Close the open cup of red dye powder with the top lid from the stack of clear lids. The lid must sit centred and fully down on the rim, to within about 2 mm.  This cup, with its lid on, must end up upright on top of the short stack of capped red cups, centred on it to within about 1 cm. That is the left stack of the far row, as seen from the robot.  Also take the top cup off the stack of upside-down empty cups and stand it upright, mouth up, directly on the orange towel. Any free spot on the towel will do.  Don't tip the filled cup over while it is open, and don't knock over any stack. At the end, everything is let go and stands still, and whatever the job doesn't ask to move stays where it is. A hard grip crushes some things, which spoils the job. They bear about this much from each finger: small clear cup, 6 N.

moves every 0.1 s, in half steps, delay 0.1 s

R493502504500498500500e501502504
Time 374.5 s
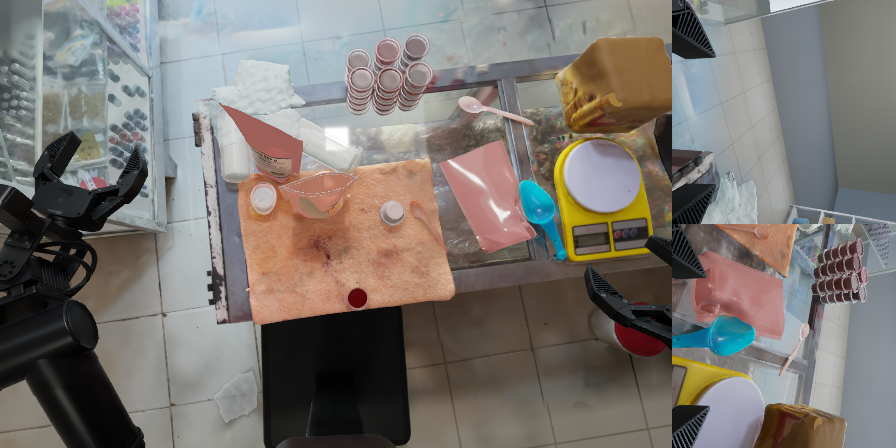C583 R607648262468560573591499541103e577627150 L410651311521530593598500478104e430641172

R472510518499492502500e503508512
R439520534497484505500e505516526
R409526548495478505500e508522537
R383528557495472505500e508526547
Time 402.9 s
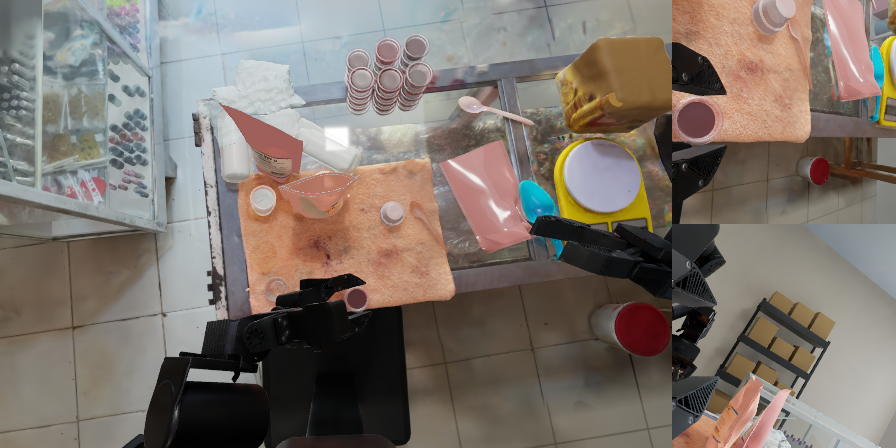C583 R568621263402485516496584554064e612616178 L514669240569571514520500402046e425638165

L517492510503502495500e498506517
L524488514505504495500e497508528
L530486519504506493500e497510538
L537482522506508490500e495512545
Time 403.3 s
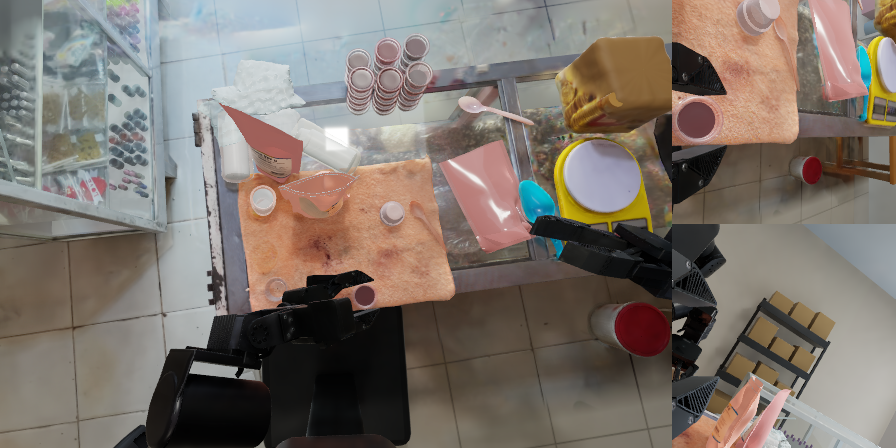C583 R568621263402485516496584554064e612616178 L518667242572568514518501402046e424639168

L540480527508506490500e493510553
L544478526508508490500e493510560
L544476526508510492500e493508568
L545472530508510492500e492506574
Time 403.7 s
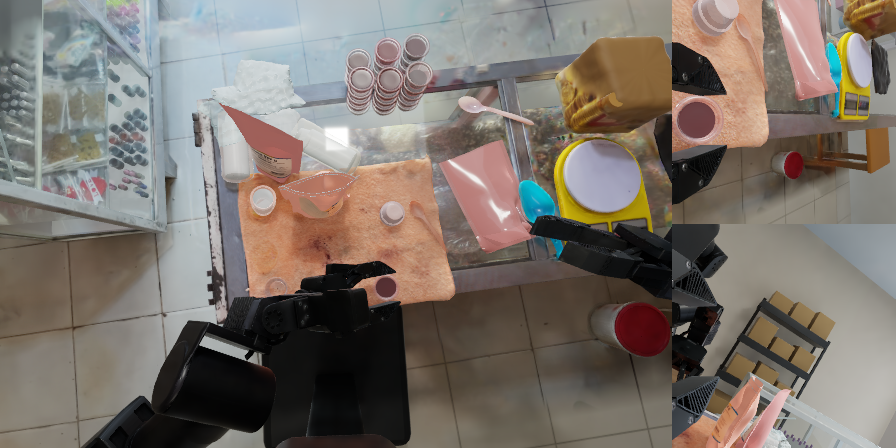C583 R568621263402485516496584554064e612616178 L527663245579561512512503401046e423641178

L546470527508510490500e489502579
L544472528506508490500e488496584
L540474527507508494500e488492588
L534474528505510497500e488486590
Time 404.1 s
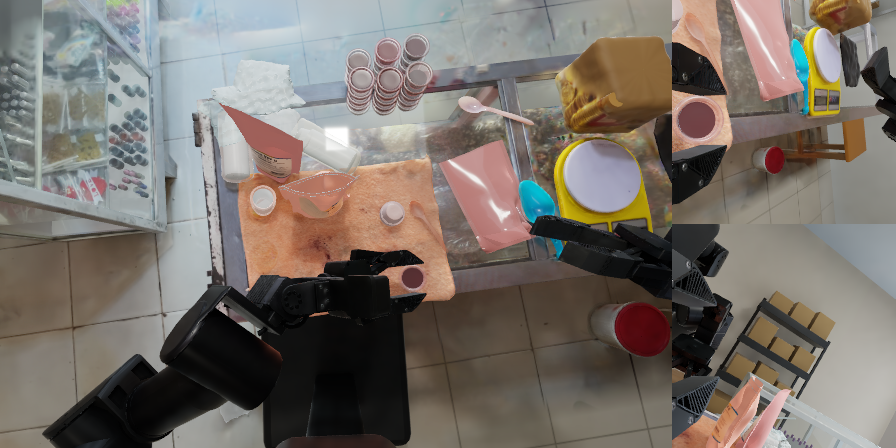C583 R568621263402485516496584554064e612616178 L539656250584554507505506400046e421640196

L532476527503510497500e489480592
L524478531504506499500e486474590
L520480530504504501500e484466591
L515482533502504501500e486460588
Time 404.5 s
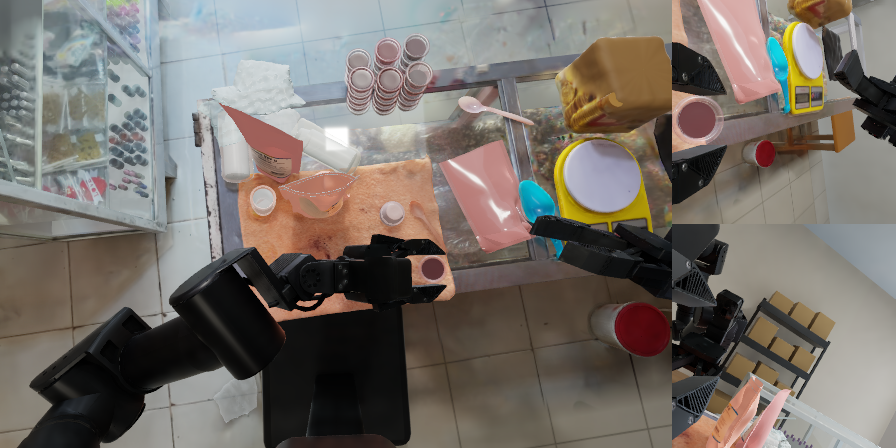C583 R568621263402485516496584554064e612616178 L545652253586551502500505400046e419635214

L507484535501502504500e487454586
L500484539501500506500e487448584
L496484540502500508500e487444580
L491484546501496510500e488440575
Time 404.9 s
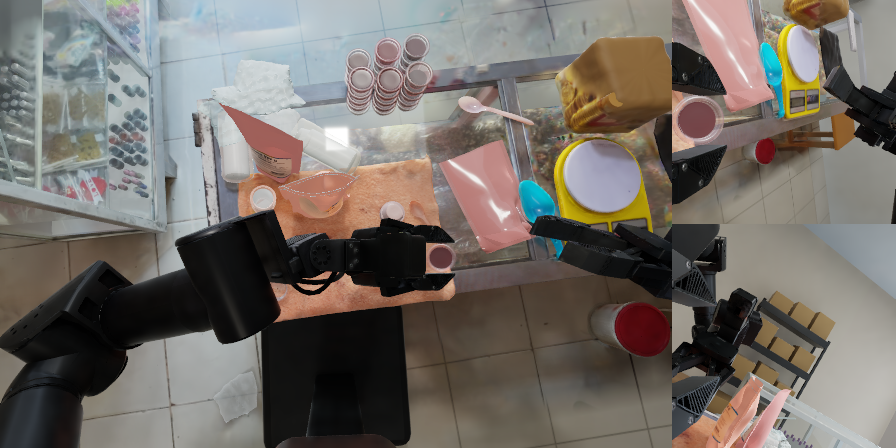C583 R568621263402485516496584554064e612616178 L546649257585553500498503400046e416627228

L487484547501494510500e489436569
L481482548501494512500e489434563
L478482549501492512500e490432556
L478480549501490512500e488432549
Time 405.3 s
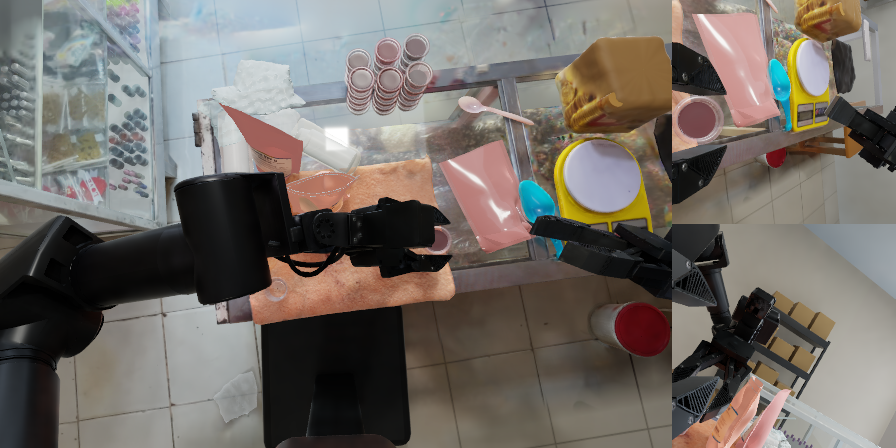C583 R568621263402485516496584554064e612616178 L544646265581559502502500400046e414615241

L473480548501488512500e488434542
L473476548502488510500e489436536
L473478546501490510500e489438530
L474478542501490510500e492444527
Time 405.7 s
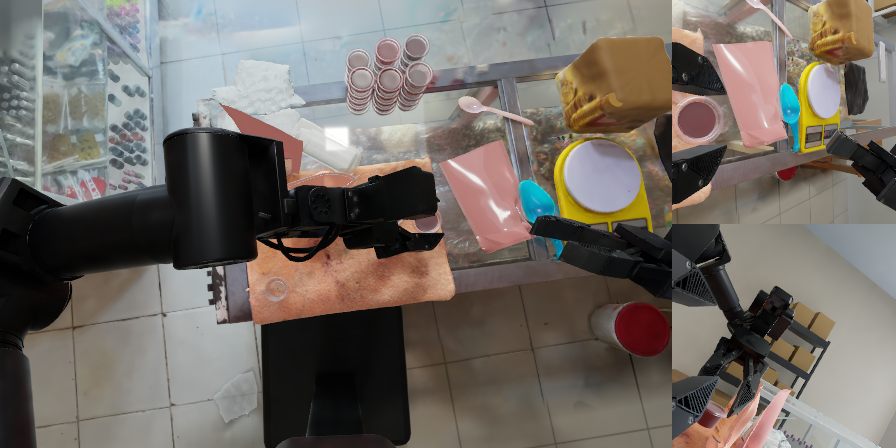C583 R568621263402485516496584554064e612616178 L539642272576565507509499400046e412603249

L475478539502488510500e493448520
L478480535502490508500e494454516
L479482530501492506500e495462512
L484484525501492506500e496470507
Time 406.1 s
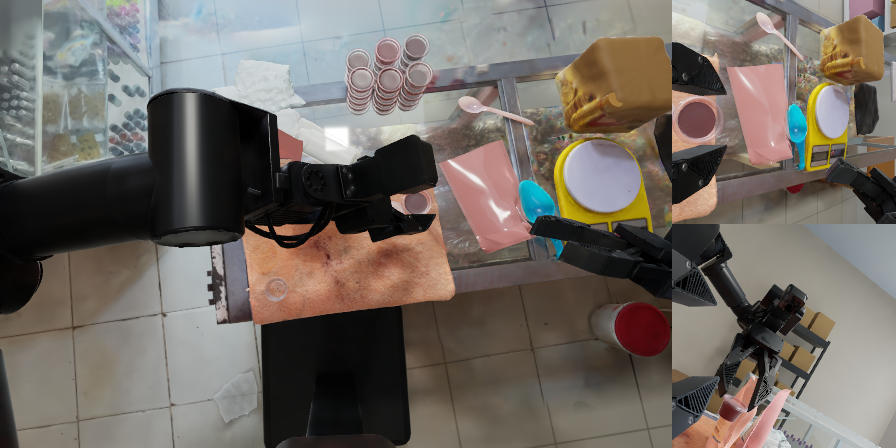C583 R568621263402485516496584554064e612616178 L535638278571569511516499401046e411593253

L488488518501494504500e498478507
L492494510e497486503
L495498505e498494500
L499500504
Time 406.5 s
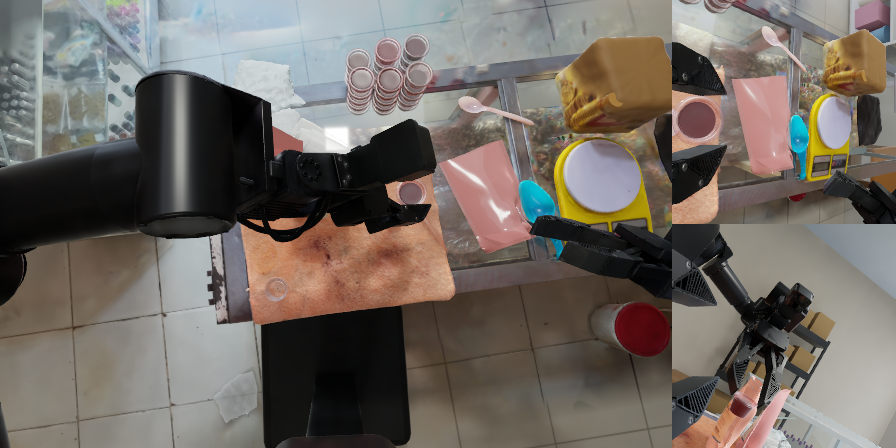C583 R568621263402485516496584554064e612616178 L532636281570570514520500402046e410589254

hold
hold
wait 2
L497500528500490500500e502500501
L485500601501468498500e507504502
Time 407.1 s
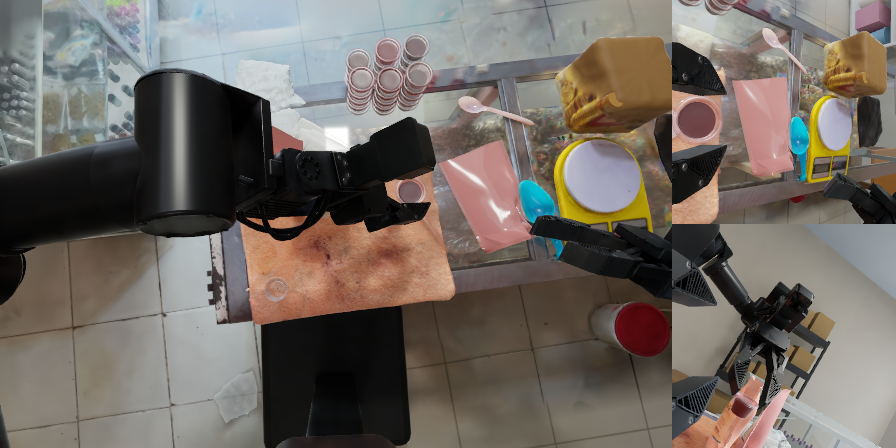C583 R568621263402485516496584554064e612616178 L532636282569571515521500402046e410589254

L461500684501440496500e511508503
L424510726499422496500e516510504
L393522718498420500500e516512504
L386528674497430503500e515512502
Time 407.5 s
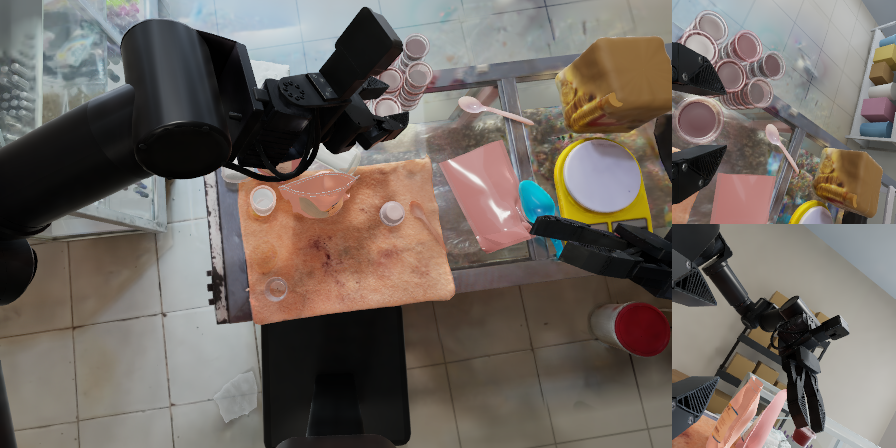C583 R568621263402485516496584554064e612616178 L520637320557569545562501421046e412590255

L419522603496454501500e511508501
L468514537496482499500e504506501
L495506505
L501502498
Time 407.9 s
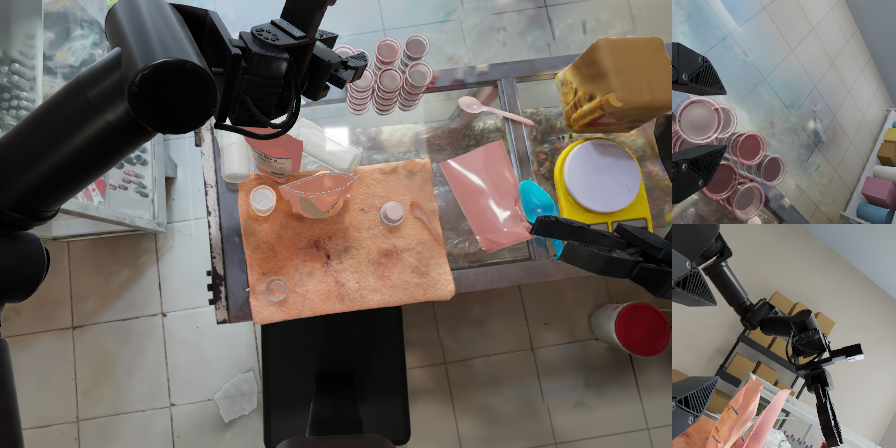C583 R568621263402485516496584554064e612616178 L507640339542571557581500441046e414591255

L501504498
L501504498
hold
hold
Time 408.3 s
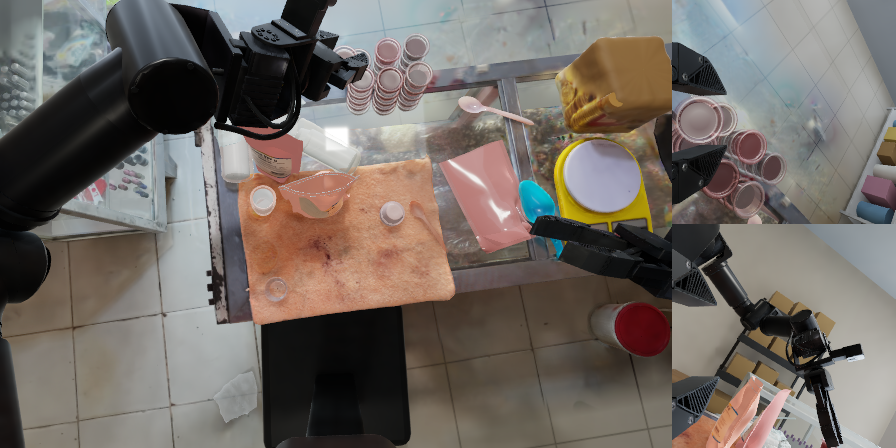C583 R568621263402485516496584554064e612616178 L507641339542571557581500441046e415591256

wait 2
L513502519
L526506539
L533514547
L535524547
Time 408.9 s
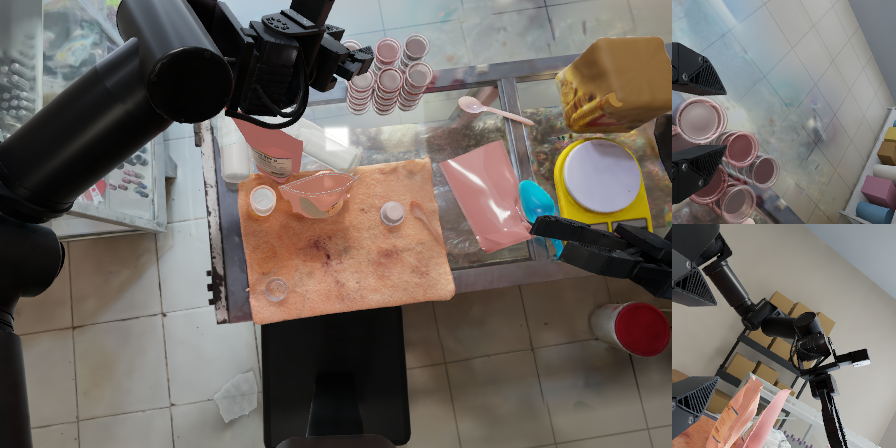C583 R568621263402485516496584554064e612616178 L510642344542571557581499441046e419591257

L521536526
L508540506
L498536500
L498530499
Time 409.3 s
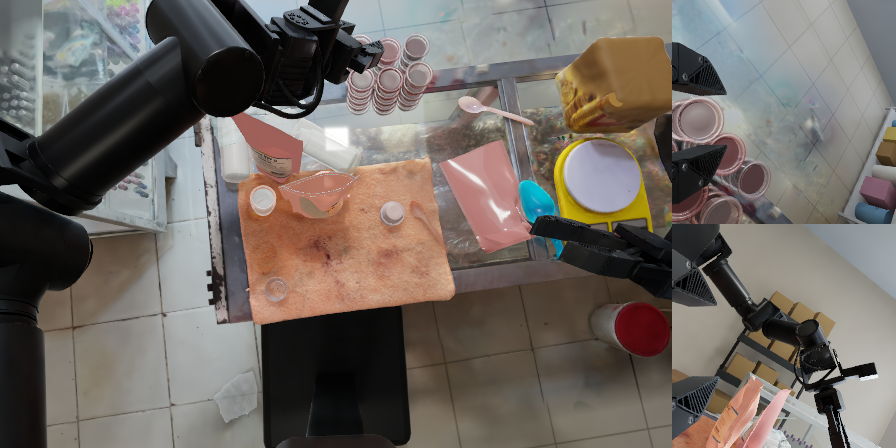C583 R568621263402485516496584554064e612616178 L514648349542570557581499441046e425592259

L500514500500500502514
L500506498500500502510
L500502500500500500507
hold
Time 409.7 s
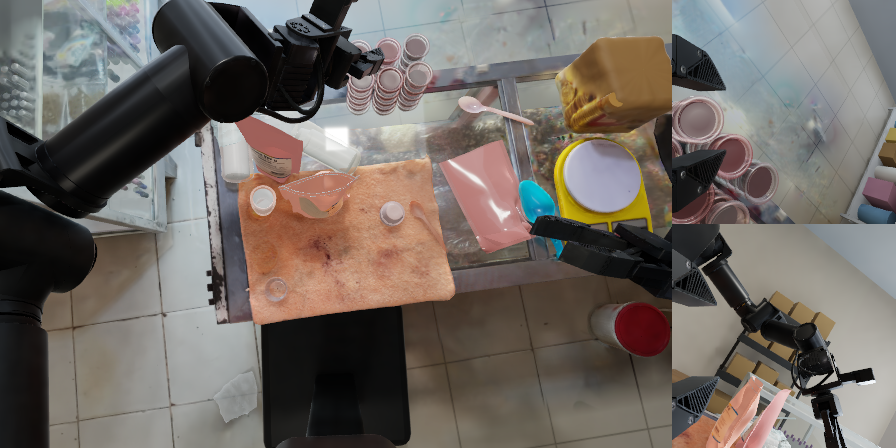C583 R568621263402485516496584554064e612616178 L514651349542571557581500441055e425593259

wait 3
L498478499
L498456499
L490422492
L483406482
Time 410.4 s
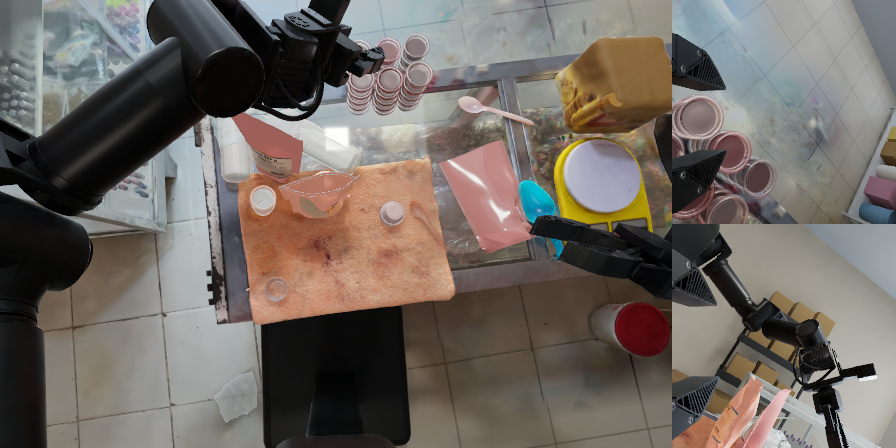C583 R568621263402485516496584554064e612616178 L513645346542572556581499441055e424591259

L481416484
L482432488
L488462495
L496482501
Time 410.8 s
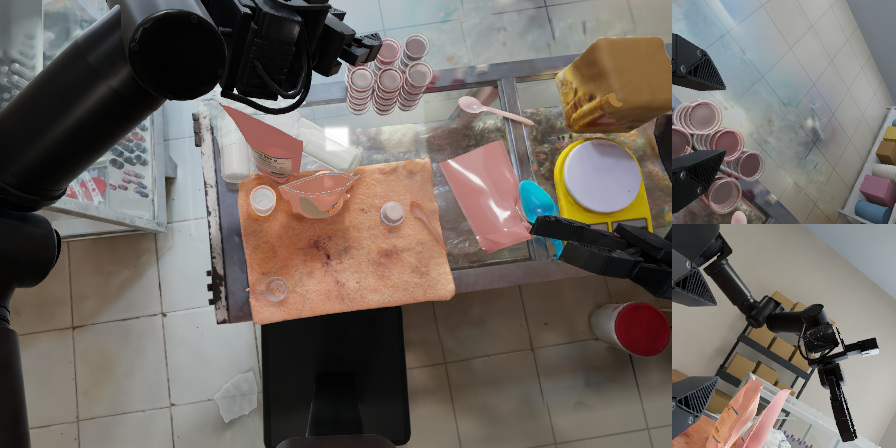C583 R568621263402485516496584554064e612616178 L510633343542571556581499441055e420587259

L500496500
hold
hold
hold
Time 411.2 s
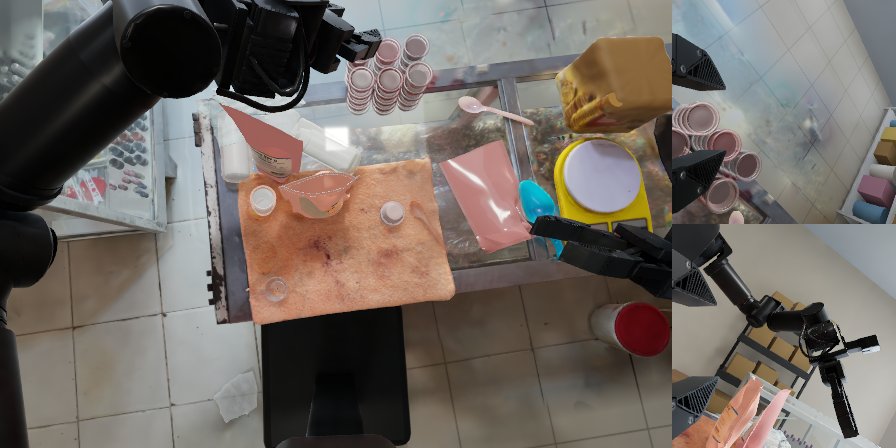C583 R568621263402485516496584554064e612616178 L510632344542571557581499441055e419586259

hold
hold
hold
hold
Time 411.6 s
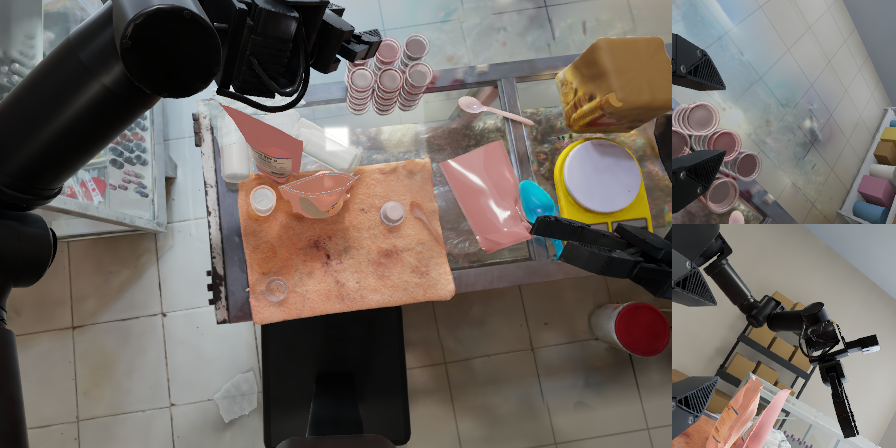C583 R568621263402485516496584554064e612616178 L510632343542571557581500441055e419586259

hold
hold
hold
hold
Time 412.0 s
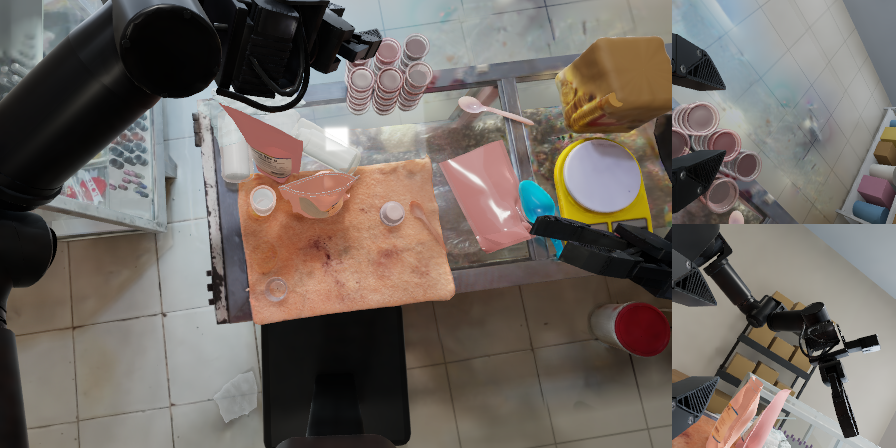C583 R568621263402485516496584554064e612616178 L510631343542571557581500441055e419586259

hold
hold
hold
hold
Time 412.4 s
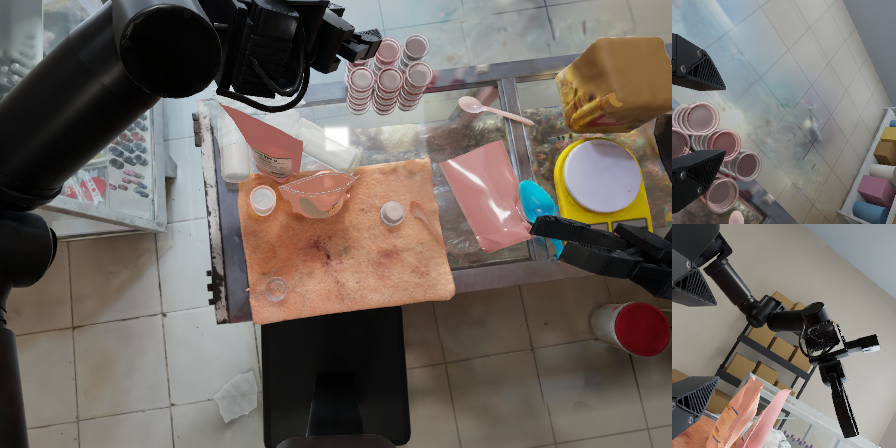C583 R568621263402485516496584554064e612616178 L510631343542571557581500441055e419586259

done
